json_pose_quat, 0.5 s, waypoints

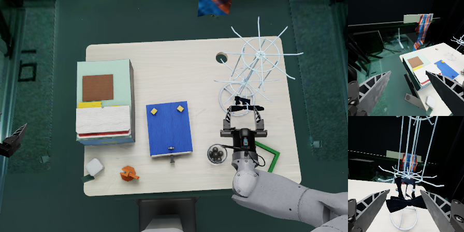R 394 -271 201, 98 -11 -16, -9 -99 14, 69. L 345 386 357, 72 -34 -60, -40 -91 4, 78. Camera 149 -38 1163, 23 -1 -97, -5 -100 0
{"right": {"position": [0.394, -0.271, 0.201], "rotation": [0.083, 0.762, 0.014, 0.642], "gripper": 0.069}, "left": {"position": [0.345, 0.386, 0.357], "rotation": [0.109, 0.877, -0.177, 0.434], "gripper": 0.078}}

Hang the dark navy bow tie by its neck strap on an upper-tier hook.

{"right": {"position": [0.415, -0.273, 0.199], "rotation": [0.082, 0.762, 0.013, 0.642]}}
